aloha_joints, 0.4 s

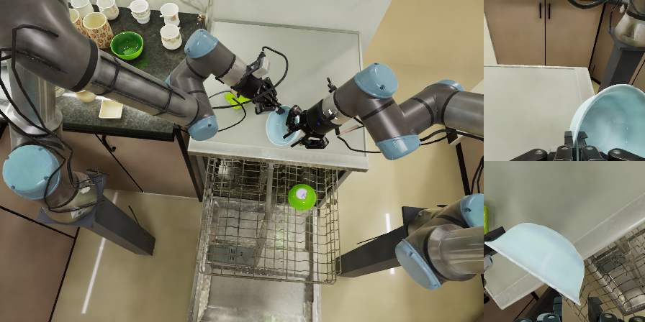R joints 128 -97 135 -145 -70 -103, 199 -91 149, 0 43 -90, -58 -73 -35, 28. L joints 25 -63 118 -188 -114 -163, 301 -55 136, -11 -74 -66, -99 6 9, 6. Camera -240 19 940, 41 2 -91, 10 -99 2
[0.441, -1.108, 2.061, -3.280, -1.994, -2.846, 0.07, 2.235, -1.687, 2.353, -2.528, -1.230, -1.801, 0.32]

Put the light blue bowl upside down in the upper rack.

[0.441, -1.108, 2.061, -3.280, -1.994, -2.846, 0.00, 2.245, -1.607, 2.370, -2.632, -1.232, -1.791, 0.00]
